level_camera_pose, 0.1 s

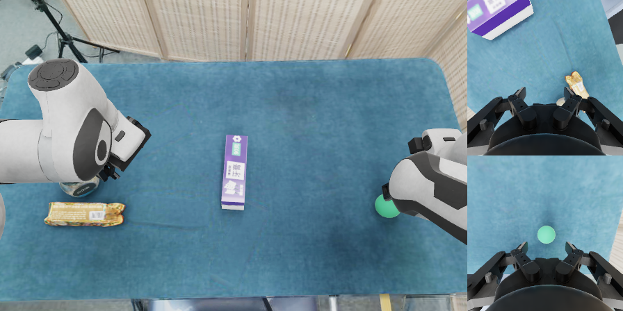R 399 717 195, 0 100 0, 100 0 1, 85. L -255 692 279, 1 100 0, -51 0 -86, 85. Camera 843, -1 92 38, 100 1 0
R600679299500600500600500501085 L436673320501600500449500414085

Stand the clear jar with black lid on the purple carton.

L424672319501600500471500404085
